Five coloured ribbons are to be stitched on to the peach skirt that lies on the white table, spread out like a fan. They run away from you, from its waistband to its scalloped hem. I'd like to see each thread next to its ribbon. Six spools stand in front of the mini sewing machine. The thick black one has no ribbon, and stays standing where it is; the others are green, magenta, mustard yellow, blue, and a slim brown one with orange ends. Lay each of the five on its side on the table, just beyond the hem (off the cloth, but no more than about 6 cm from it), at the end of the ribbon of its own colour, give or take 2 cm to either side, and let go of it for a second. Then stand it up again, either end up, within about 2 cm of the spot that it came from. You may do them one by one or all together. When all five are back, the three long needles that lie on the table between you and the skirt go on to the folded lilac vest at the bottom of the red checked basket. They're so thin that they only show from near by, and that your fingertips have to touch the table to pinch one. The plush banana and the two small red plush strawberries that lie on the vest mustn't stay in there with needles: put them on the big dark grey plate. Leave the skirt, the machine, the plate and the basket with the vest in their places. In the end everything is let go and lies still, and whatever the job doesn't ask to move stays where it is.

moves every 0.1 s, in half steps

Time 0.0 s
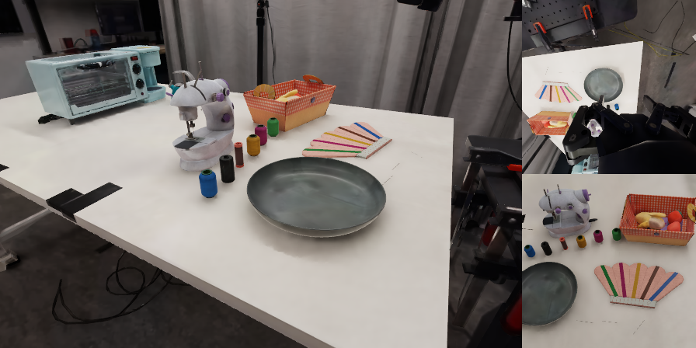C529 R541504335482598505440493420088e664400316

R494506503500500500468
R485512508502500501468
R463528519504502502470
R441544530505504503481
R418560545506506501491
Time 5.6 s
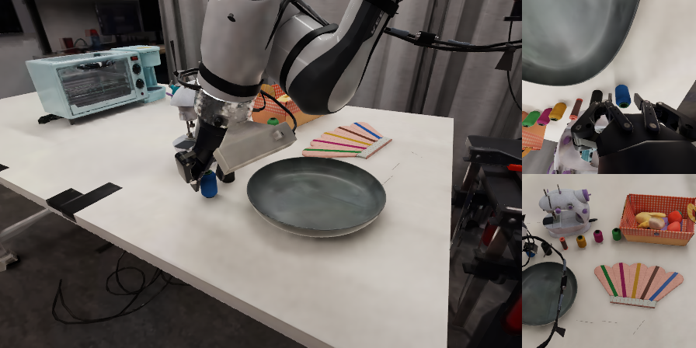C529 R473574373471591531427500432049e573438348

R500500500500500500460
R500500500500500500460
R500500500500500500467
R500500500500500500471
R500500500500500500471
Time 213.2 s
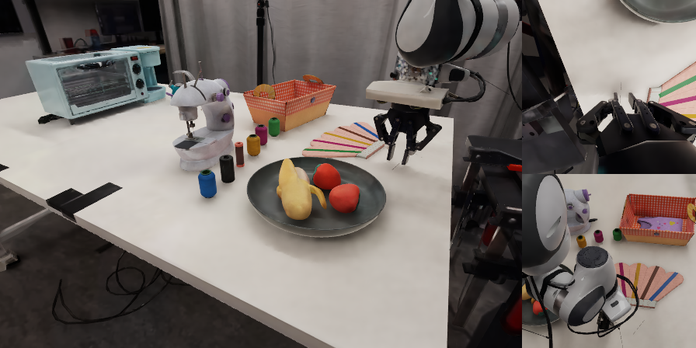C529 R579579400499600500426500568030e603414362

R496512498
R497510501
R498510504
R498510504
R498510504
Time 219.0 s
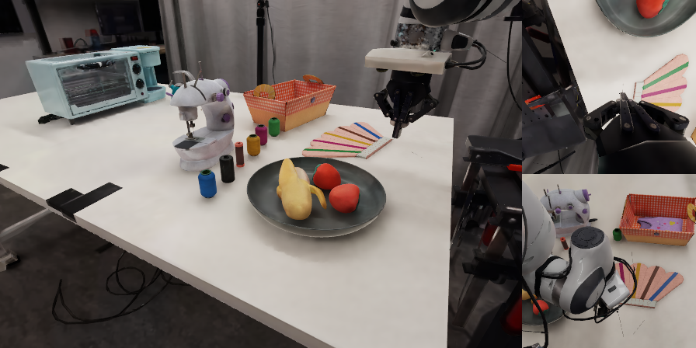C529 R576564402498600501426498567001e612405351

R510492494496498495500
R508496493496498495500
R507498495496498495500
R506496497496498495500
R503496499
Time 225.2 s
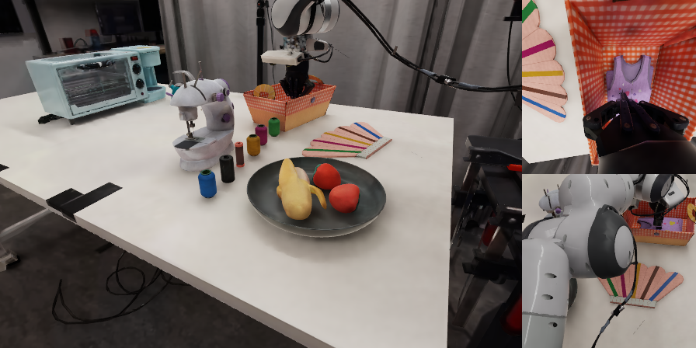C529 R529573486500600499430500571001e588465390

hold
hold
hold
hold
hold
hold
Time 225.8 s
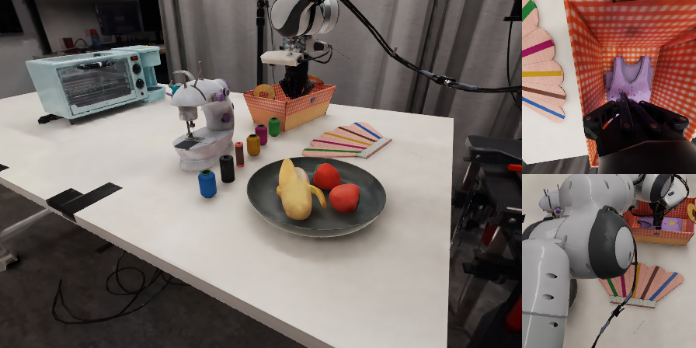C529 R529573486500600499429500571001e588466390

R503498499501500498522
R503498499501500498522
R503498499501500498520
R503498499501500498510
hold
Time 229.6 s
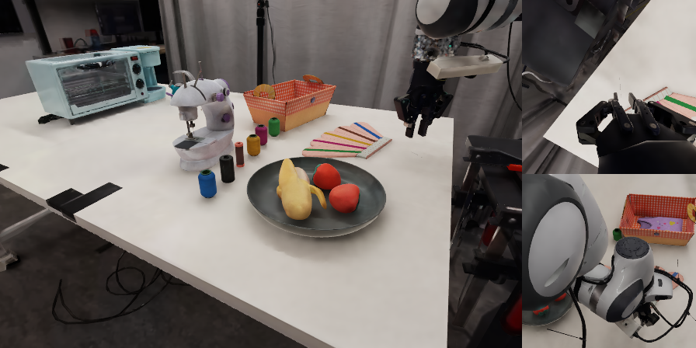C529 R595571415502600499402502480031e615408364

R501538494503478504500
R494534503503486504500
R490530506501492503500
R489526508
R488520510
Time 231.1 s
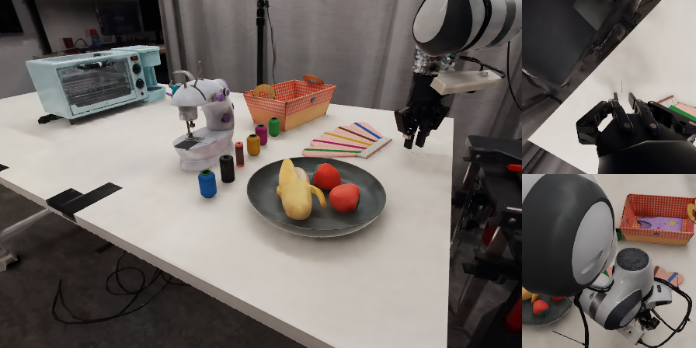C529 R595577415500600500404500473031e614413370

hold
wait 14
R501502498502498501500
R501506498502494501500
R501508498500492500500
R504512497500490500500
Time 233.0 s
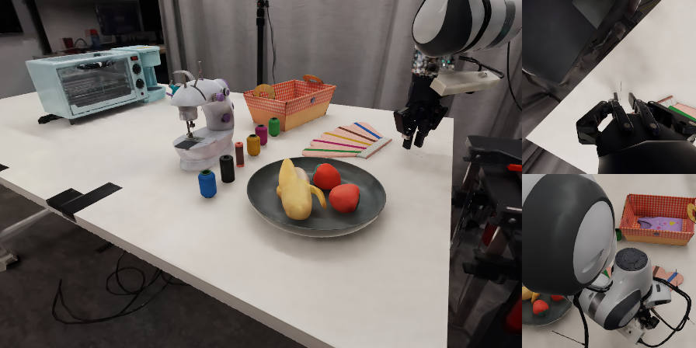C529 R594577416500600500404500470031e613413370

R504514500500492500500
R504518500
R504520500
R504522502
R504522502
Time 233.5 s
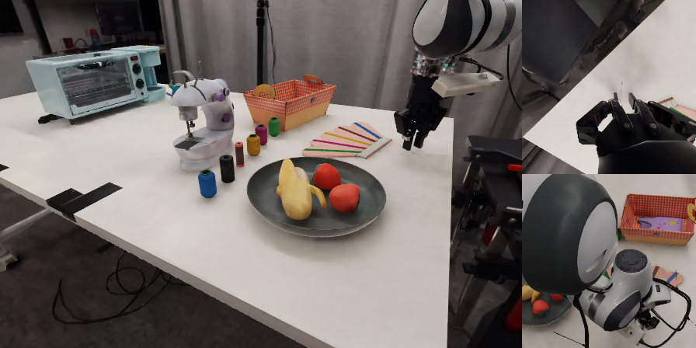C529 R594578415500600501405500468031e613413371

R503522504
R500524504
R500524504
R499524506
R499524506
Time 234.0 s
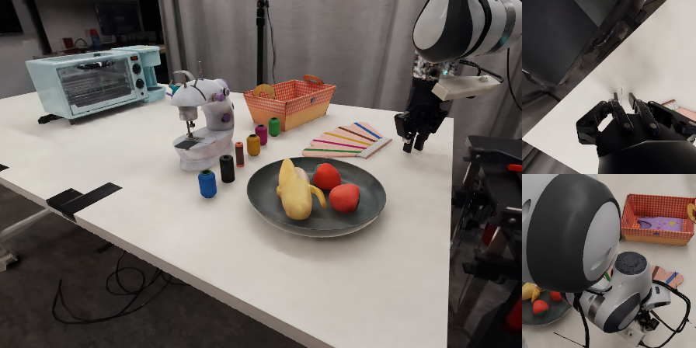C529 R595580415500600501405500468031e613414372

R498524508
R498524508
R498526508
R499526506
R499526506
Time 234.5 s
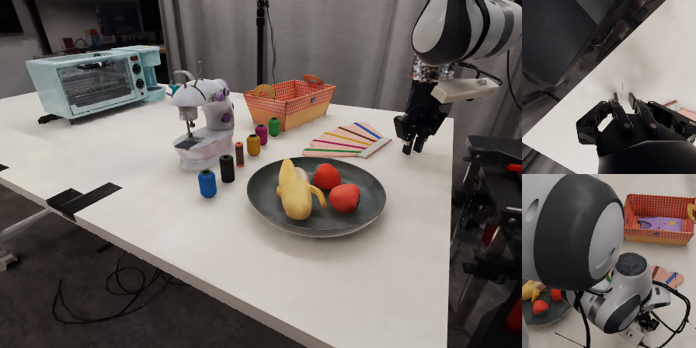C529 R594581415500600501405500468031e612415374

R500500500
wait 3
R500504500
R500508500
R500508500
R500508500
R500508500500500500470
R500508500500500500470
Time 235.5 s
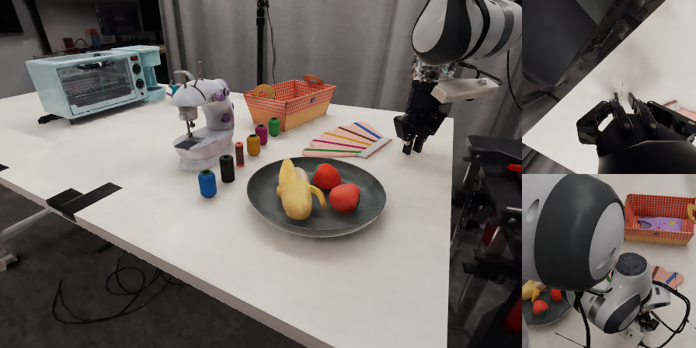C529 R594581415500600501405500468023e613415374

R500508500500500500472
R506508501500502500483
R508508502500502500493
R504502500
hold
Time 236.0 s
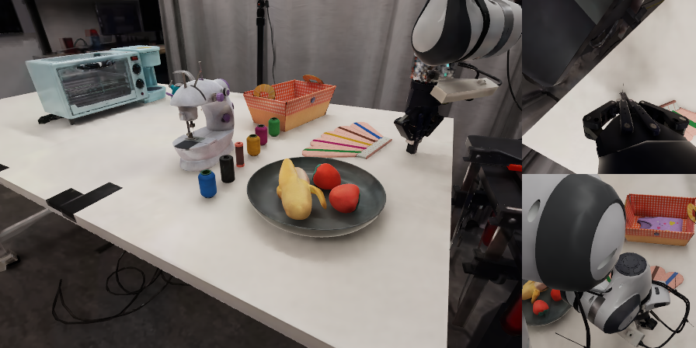C529 R594581415500600501405500468001e613415373

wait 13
R503492499
R503482499
R502456501
R502428501
R497408501
R488396496496504498500
R483408493496506498500
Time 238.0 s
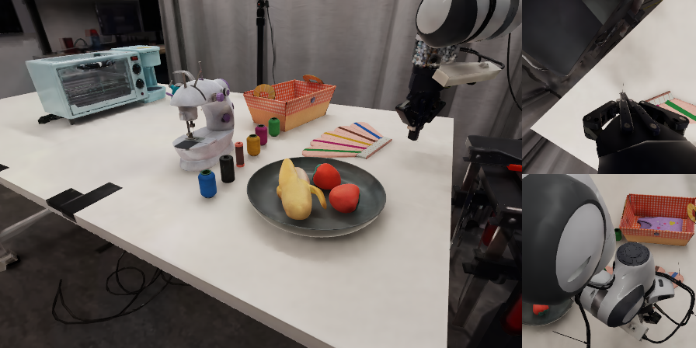C529 R594572418500600502405501468001e615410367

R482426491496506500500
R490452485496504500500
R497472485
R499484484
R499488484
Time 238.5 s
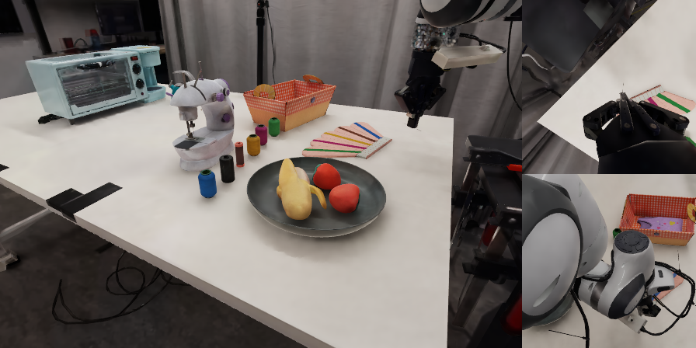C529 R593565419500600502405500470001e619406361

R497488485
R497488485
R497488489
R497490492
R500492496
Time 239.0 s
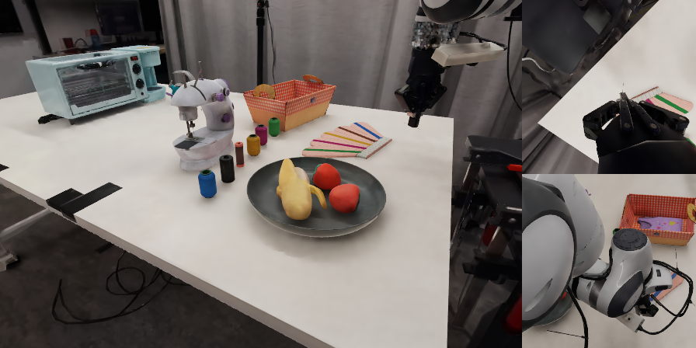C529 R592564417500600500405501470001e619405359

R501496498
hold
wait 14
R492502511500504500500
R483500520500506500500
R457494547502516501500
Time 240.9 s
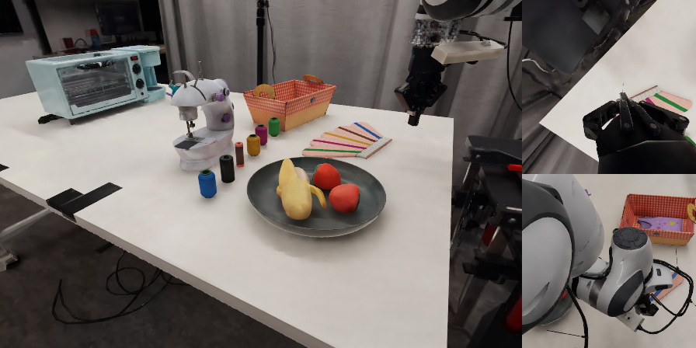C529 R592563418500600501404500472001e619405359

R433488571501524503500
R411484596499534502500
R399482612497540501500
R394480621496546500500
R390482623496548500500
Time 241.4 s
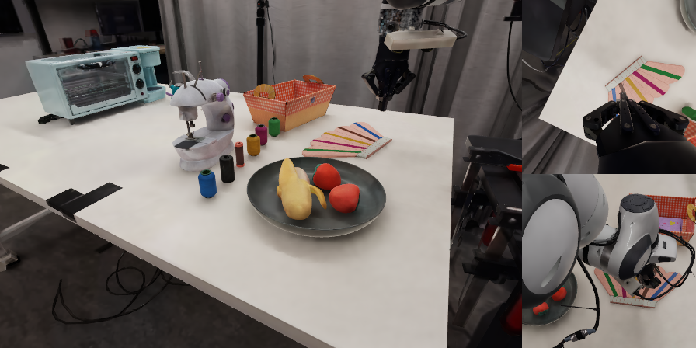C529 R576558434499600501400499493001e614409363

R390482623496550500500
R388482622497550501500
R388480619499550502500
R389478618499550502500
R388478615500550504500
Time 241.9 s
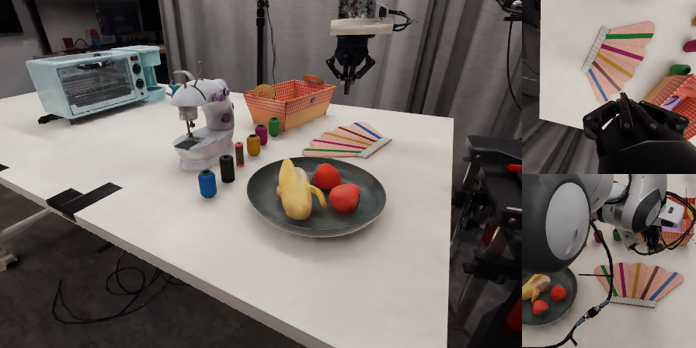C529 R558552455500600502403499524001e604418369

R388478615502552505500
R386482614503550508500
R387488612503548508500
R390500607503546508500
R392508603503544511500
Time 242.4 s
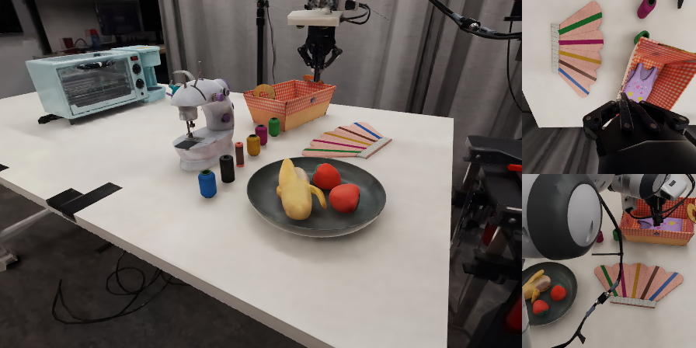C529 R541547474498600506415495552001e595430376

R397522597503540511500
R402534593503536511500
R414560582502530510500
R425582574502524510500
R443602556500516509500
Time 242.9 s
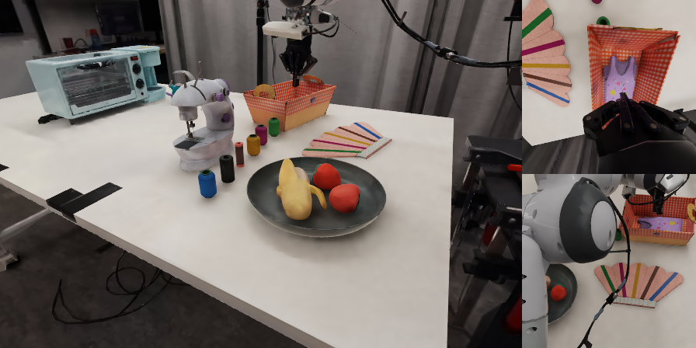C529 R528556488496599510427490568001e588449384

R456614540498510508500
R465592527498506508500
R469566520497504510500
R469538516497502510500
R470518514499502511500
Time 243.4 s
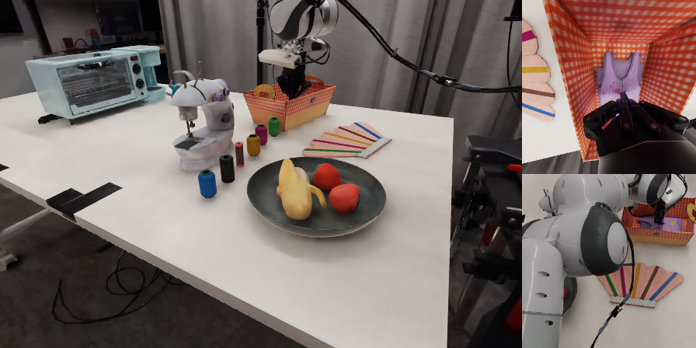C529 R526572491498599511428491569001e587465388

R475510509496502512500
R477506506496502512500
R479502505496502512500
R482500504497502510500
R480498503497502510500
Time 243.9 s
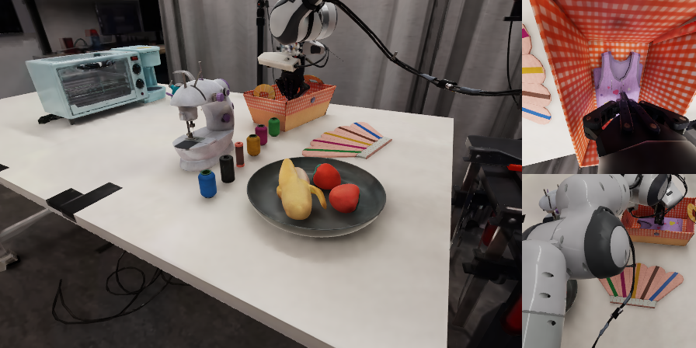C529 R525574491497599511429491569001e587467389

R480496503497502510500
R480496503497502510500
R486498502496502507500
R492500503
hold
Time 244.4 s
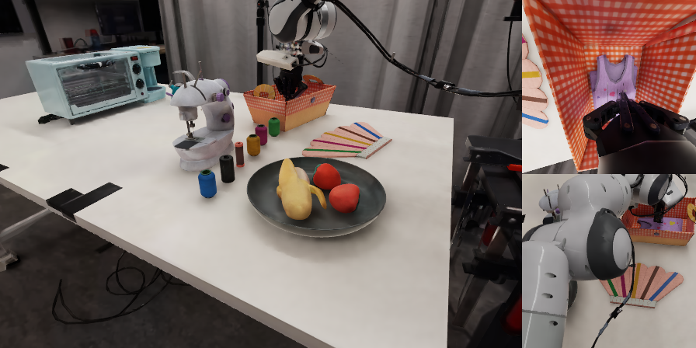C529 R523573492494599510430489571001e587468390

hold
hold
hold
hold
hold
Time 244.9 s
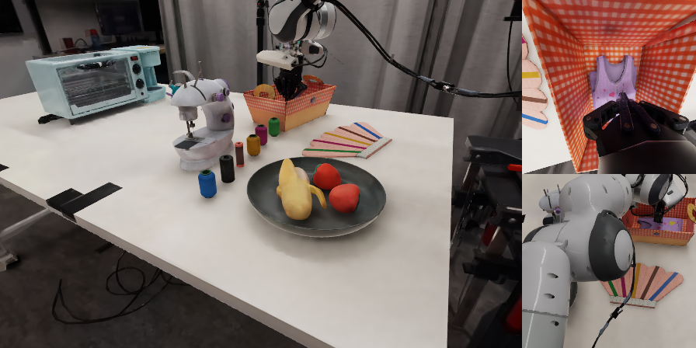C529 R523573492494599509430489571001e587469390

hold
hold
R501498498500500500522
R501498498500500500522
R501498498500500500520
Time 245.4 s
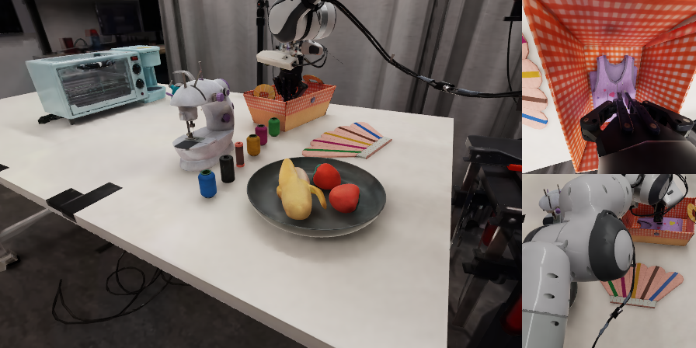C529 R523573492494599509430489570018e587469390

R503498499500500500510
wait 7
R501488498
R502476496
R503438495
R506406492
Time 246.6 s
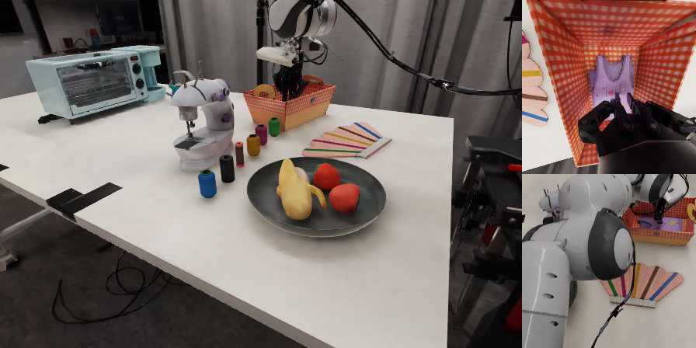C529 R522570493493599510430488570023e588466390

R509366487500500500540
R513338480499500497540
R516340474497500496540
R518354471497500494540
R518398474498500495540
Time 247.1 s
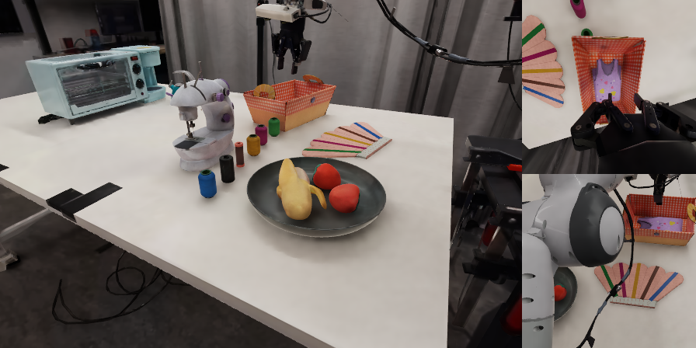C529 R522542492490599509430486570059e589451386

R519434481499500493534
R519474485500500491524
R518496491500500491515
R516504495503500490505
R514504498503500490500
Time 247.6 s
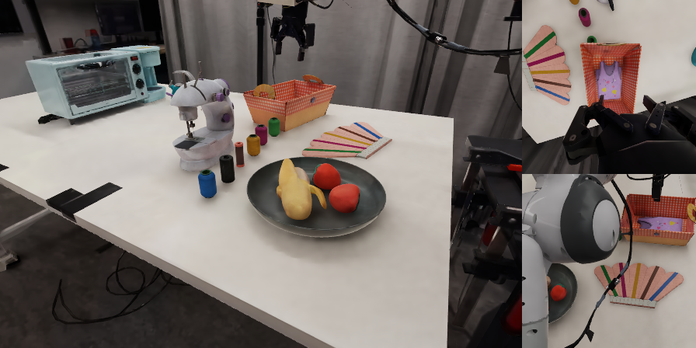C529 R523536490490599508430487571088e590445384

R512502499505500491500
R511498501505500491500
R509498500504500493500
R504498500
R503498499
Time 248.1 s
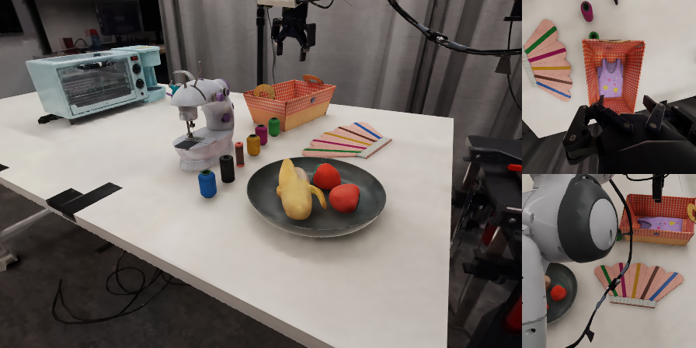C529 R524536490494599509429489569088e590445383

hold
hold
hold
hold
hold
